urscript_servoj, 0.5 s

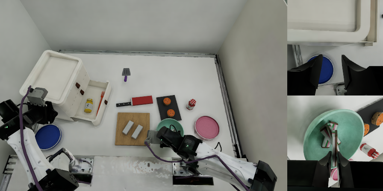R joints 59 48 26 -41 19 -32, 150 -199 87, 50 17 -85, 87 -9 49, 9. L joints 44 51 51 -54 38 41, 211 389 207, 75 -13 -65, -16 -99 1, 42. Camera -89 -42 963, 47 0 -88, 3 -100 2
servoj([1.0372, 0.8395, 0.4560, -0.7239, 0.3340, -0.5658]) # right
rq_move(228) # right
servoj([0.7699, 0.8915, 0.8834, -0.9498, 0.6576, 0.7133]) # left
rq_move(138) # left

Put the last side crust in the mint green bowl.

servoj([1.0447, 0.8358, 0.4209, -0.6507, 0.3773, -0.5482]) # right
rq_move(237) # right
rq_move(137) # left
